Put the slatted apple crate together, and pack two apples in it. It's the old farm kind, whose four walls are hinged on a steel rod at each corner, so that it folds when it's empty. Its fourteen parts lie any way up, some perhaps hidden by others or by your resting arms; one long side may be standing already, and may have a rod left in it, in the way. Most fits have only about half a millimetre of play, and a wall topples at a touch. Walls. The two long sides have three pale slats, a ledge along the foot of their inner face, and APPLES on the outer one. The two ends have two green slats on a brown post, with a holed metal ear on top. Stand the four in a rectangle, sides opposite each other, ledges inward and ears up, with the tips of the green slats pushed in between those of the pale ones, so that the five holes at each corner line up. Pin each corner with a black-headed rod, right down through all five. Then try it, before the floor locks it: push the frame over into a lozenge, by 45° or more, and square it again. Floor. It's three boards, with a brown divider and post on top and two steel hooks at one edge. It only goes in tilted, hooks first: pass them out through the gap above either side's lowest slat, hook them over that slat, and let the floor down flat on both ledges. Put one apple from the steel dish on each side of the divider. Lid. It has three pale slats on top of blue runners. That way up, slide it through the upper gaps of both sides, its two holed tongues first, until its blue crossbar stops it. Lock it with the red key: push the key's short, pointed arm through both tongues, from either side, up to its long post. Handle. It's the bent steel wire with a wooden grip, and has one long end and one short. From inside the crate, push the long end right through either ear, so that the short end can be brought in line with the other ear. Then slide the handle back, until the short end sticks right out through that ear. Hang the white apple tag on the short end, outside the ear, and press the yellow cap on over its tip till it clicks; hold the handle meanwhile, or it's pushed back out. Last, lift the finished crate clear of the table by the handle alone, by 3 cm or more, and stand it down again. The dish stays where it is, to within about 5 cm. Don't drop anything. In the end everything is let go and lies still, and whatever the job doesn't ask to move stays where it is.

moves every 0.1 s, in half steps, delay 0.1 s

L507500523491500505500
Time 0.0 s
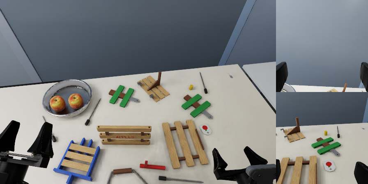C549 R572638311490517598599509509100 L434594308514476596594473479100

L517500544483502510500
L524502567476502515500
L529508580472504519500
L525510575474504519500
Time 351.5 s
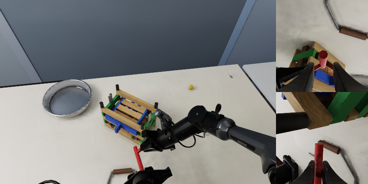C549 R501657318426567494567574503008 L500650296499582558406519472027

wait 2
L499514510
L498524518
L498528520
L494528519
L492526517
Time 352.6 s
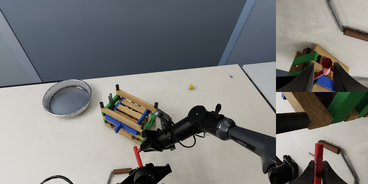C549 R501657318426567494567574503008 L501656300500581558405519474027

L491520511
L491520509
L491514505
L492510503
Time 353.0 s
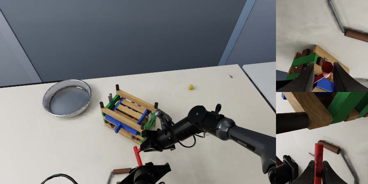C549 R501657318426567494567574503008 L501658302500581558405519474027

L490508501
L490508501
L490508501
L490506501
L492504501
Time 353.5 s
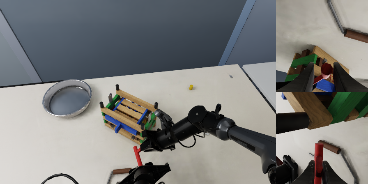C549 R501657318426567494567574503008 L501658302500581558406519473027

L496502500
hold
hold
hold
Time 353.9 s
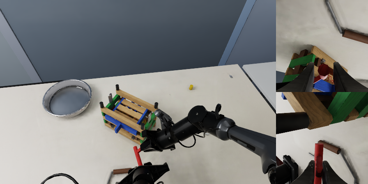C549 R501657318426567494567574503008 L500659302499582558406519472027

L500500500500500500479
L500500500500500500479
L500500500500500500491
L500500500500498500492
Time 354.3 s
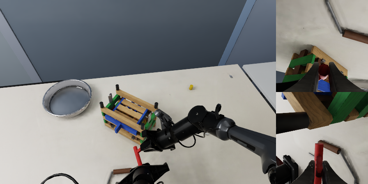C549 R501657318426567493567574503008 L500659302499582558406519472014

L500500500500500500492
L500500500500500500492
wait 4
R500498500500500500519
R500498500500500500519
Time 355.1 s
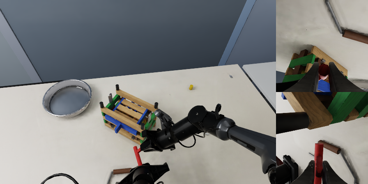C549 R501657318426567493567574503010 L500659302499582558406519472014

R500500500500500500514
hold
hold
hold
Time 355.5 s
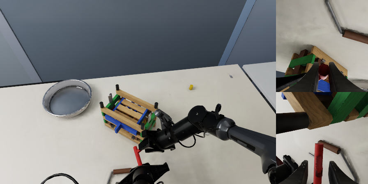C549 R501657318426567493567574503026 L500659302499582558406519472014

hold
R514488502
R530476503
R542464503
R546458501
R530470497
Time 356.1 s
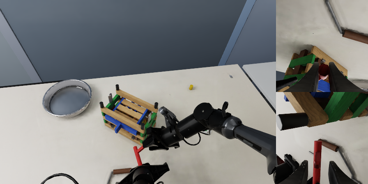C549 R506654319425566494566575502026 L500659302499582558406519472014

R517484496
R507494495
R502496496
R502496498
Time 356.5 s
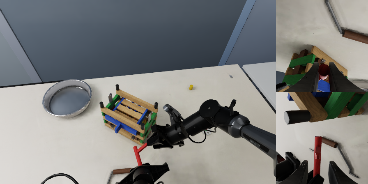C549 R509651319425566493566575502026 L500659302499582558406519472014

R502496498
R502496498
hold
hold
hold
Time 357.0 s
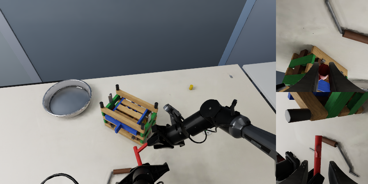C549 R509651319426567493567575502026 L500659302499582558406519472014

hold
R515504524508504501500
R533508548514508502500
R545508568520506502500 L501498494497498494490
R547510578524506503500 L501496488493496487490
R545512580524506505500 L502496486492494481490
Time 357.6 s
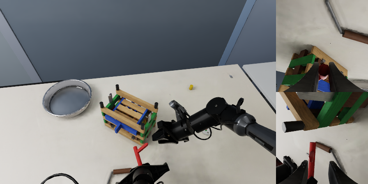C549 R514651325425566499566575506026 L500659302500582558406519472014

R543510581524502505500 L504488484491490475490
R543508583523500507500 L504484482489488471490
R543506583523498507500 L506480483488486468490
R539506581523494507500 L506478485486486468490
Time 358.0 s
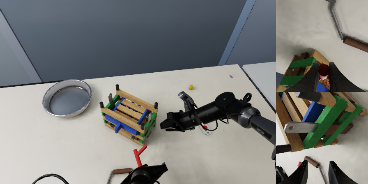C549 R523652339424564509565575515026 L500658299507584554410528467014

R537504581523492507500 L507476489486484468490
R533502578523490509500 L509474489486484468490
R529502580525488507500 L511472493488482468490
R527502580525486507500 L511468495488482466490
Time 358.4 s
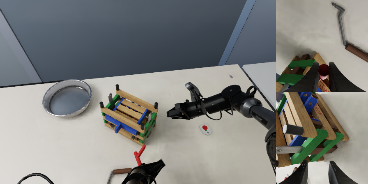C549 R530653353422561515562574527026 L502655298516586549418539458014

R525502581526486505500 L510468497488482466490
R521502583526490501500 L512464499488482466490
R514500584528492499500 L512462501488482468490
R512500584529494497500 L514460504488482468490
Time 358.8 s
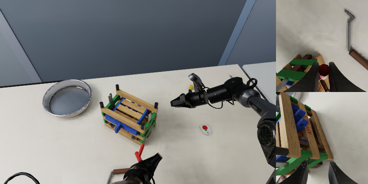C549 R535653367420558518559569542026 L503651298525585546429548449014

R507502557520498498500 L517448510488480462490
R503504530510500501500 L520436514487476456490
R498504514 L524424521487474452490
R499504510 L525418525488472450490
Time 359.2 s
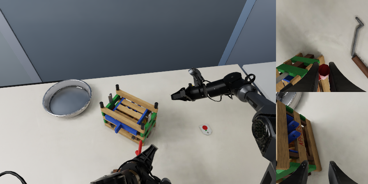C549 R536652374421557521559563550026 L504646300534584543444555438014

R499504508 L523412531488472450490
R497504508 L522408533488472450490
R499504508 L518404536490474450490
R499502506 L515400540490474448490
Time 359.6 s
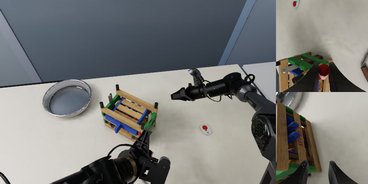C549 R536653375420556522559564550026 L506636305545578544468560427014

L513398542492474451490
L511396544492474451490
L508418531494482463490
L504418533496482463490
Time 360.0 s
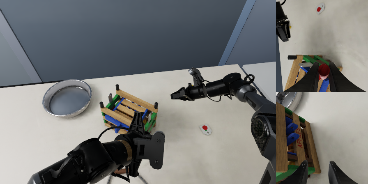C549 R536653376420556522559564550026 L508624312555569547493560421014

L502412536496482461490
L502418534498484464490
L500410536496484461490
L497406540496482461490
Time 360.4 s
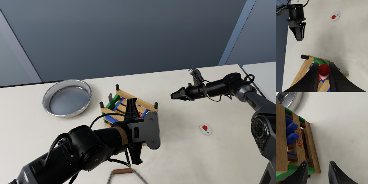C549 R536653376420556522559564550026 L508615318560562551510557419014

L498410538498484466490
L495410540498484466490
L491414543496484463490
L491422543496484465490
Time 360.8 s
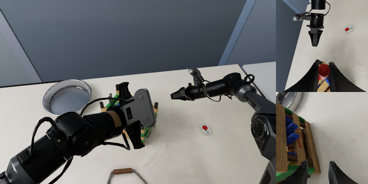C549 R536653376420556523559564550026 L507603324565552556527553419014

L491424547494484465490
L490422553494484465490
L490424553494486465490
L489430557492486465490
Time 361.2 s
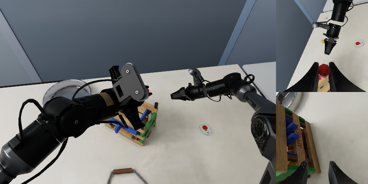C549 R536653376420556523559564550026 L504591334568541561544543422014

L489434563490488465490
L489440563490488467490
L494462570487492470490
L499480574483494472490
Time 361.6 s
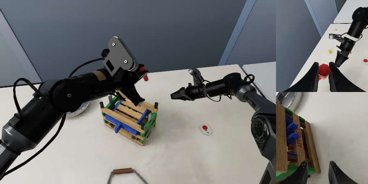C549 R536653376420556523559564550026 L502584344569534564556532423014

L503492581481496474490
L510516574478498479490
L517534562478500485490
L522546555477502489490
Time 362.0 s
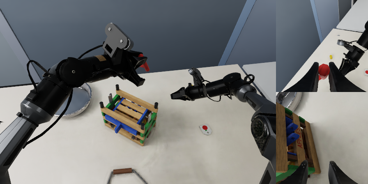C549 R536653376420556523559564550026 L502586358570533563562517423014

L518532534483504492490
L517536526485504494490
L522542523485504494490
L525552527482504496490
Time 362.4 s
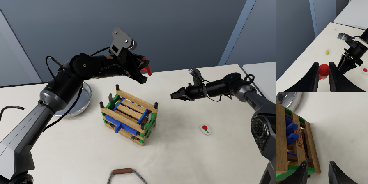C549 R536653376420556523559564550026 L506597365571539558561507421014

L520540520484504496490
L520546514484504496490
L523550511484506498490
L527558511484506498490
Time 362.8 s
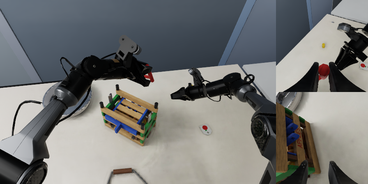C549 R536653376420556523559564550026 L508607369572545554560501420014

L521544507486506498490
L522546503486506500490
L526550499486506500490
L530560499484506500490
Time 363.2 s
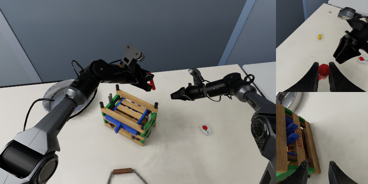C549 R536653376420556523559564550026 L511618371572551548558495419014

L525544497488506501490
L525546493488506501490
L527542489488506501490
L527540489488506501490
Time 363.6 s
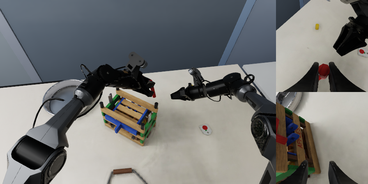C549 R536653376420556523559564550026 L513631371571557542557490418014

L525536489490506501490
L519518490494506499490
L515510490496504500490
L515506492496504500490
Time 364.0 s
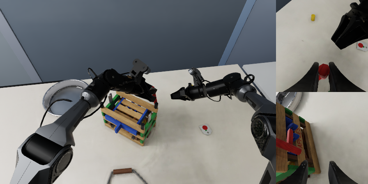C549 R536653376420556523559564550026 L515638371570560537555486418014

L515506490
L515508490496504500490
L513508489
L513508491496504500490
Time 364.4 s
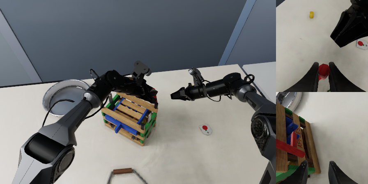C549 R536653376420556523559564550026 L516640370570561536555485418014

L513508491496504500490
L513506491
L511498491
L511490493
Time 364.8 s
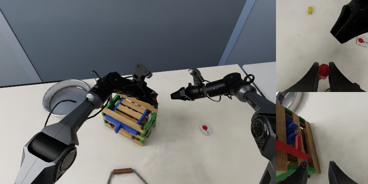C549 R536653376420556523559564550026 L516643370570563534554484418014

L509488493
L509488493
L509488493
L509488493
L509488493
L507490495
L504490496
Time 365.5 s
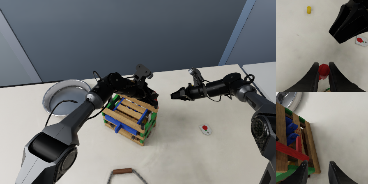C549 R536653376420556523559564550026 L517644369570563533554484417014

L502490498
L502492500
L500492500
L500492500
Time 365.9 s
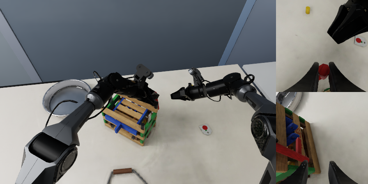C549 R536653376420556523559564550026 L517643369571563533554483417014

L500494500
L500496500
hold
hold
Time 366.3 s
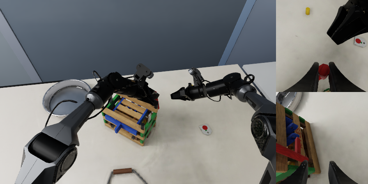C549 R536653376420556523559564550026 L517643369571562533554483417014

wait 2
L496502496
L493502491500502500490
L489506487
L487510486
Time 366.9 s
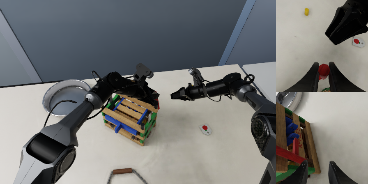C549 R536653376420556523559564550026 L517641367572562532553483417014

L489510491
L489508495
L489508495
L490508497
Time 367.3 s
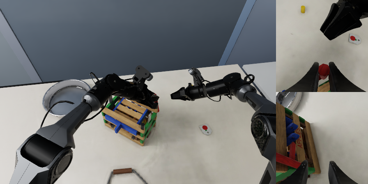C549 R536653376420556523559564550026 L517642364572562531552482416014

L492508503
L493508505
L493508505
L493508505
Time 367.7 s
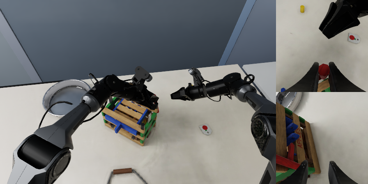C549 R536653376420556523559564550026 L516642364572562531551482416014

L493508505
L495508505
L496504504
L498502504
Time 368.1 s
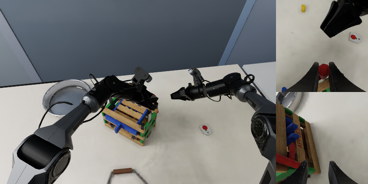C549 R536653376420556523559564550026 L516643364572562532552483416014

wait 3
L496504504503500506490
L494506503507500511490
L494508503508500515490
L496508504508500515490
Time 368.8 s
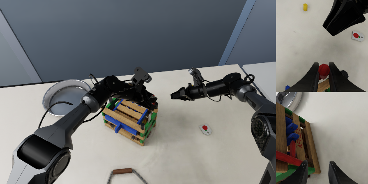C549 R536653376420556523559564550026 L514644365569564534553487416014

L498508502510502517490
L504506498510504517490
L504506498512502519490
L504508498512502519490
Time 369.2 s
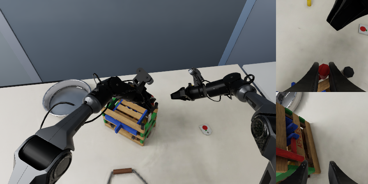C549 R536653376420556523559564550026 L514645365563569536552496415014

L500506502508500515490
L491502507505500509490
L489500509
L485500510
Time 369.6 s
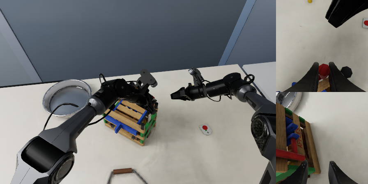C549 R536653376420556523559564550026 L514646364560571537552501414014

L481500512
L478500514
L481500510
L485502506500504502490
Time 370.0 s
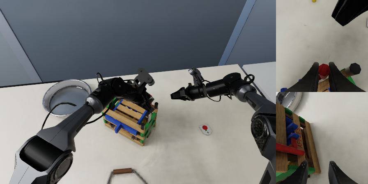C549 R536653376420556523559564550026 L512646367559571539553502415014

L492502503
L496500500
hold
hold
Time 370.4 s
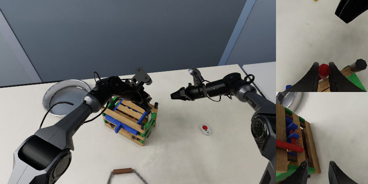C549 R536653376420556523559564550026 L510646367559571538552502415014

hold
L498502500500504502490
L492502503500506502490
L487504507500508502490
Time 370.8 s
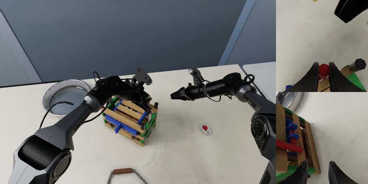C549 R536653376420556523559564550026 L510646367559571537551503414014

L483504508500508502490
L481504512
L482504512
L489504509
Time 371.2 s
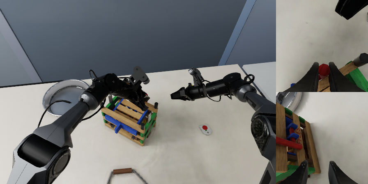C549 R536653376420556523559564550026 L507646368560571535548503412014

L489504507
L485504510
L485502510
L487504509
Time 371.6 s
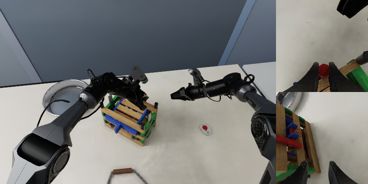C549 R536653376420556523559564550026 L506646369561571535548503412014

L493504505
L498504502
hold
L498504502
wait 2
L500502502500500500517
L500502502500500500517
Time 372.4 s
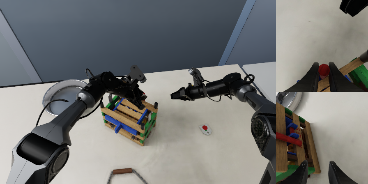C549 R536653376420556523559564550026 L505646370561571535547503412016

L500502500500500500512
hold
L502504496
L502504496
L495494491
L489486487
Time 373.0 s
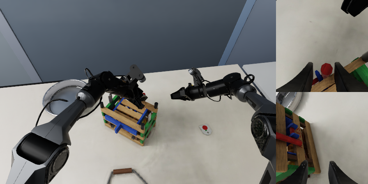C549 R536653376420556523559564550026 L504646370561571535548503412030

L482478484
L476464483
L479468488
L489478491
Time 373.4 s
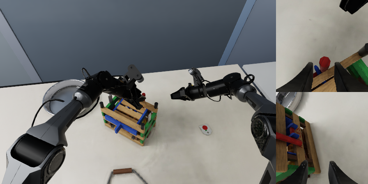C549 R536653376420556523559564550026 L502644368560572535548503412030

L495488493
L497494492
L499494492
L499492494
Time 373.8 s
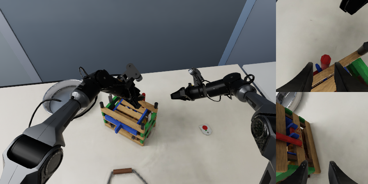C549 R536653376420556523559564550026 L501643368560572535548503412030

L498492496
L498494496
hold
hold
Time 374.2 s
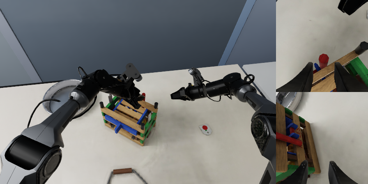C549 R536653376420556523559564550026 L501642367561571535547503412030

hold
hold
L504478482498504496500
L510456463499506492500
L516434431497510488500
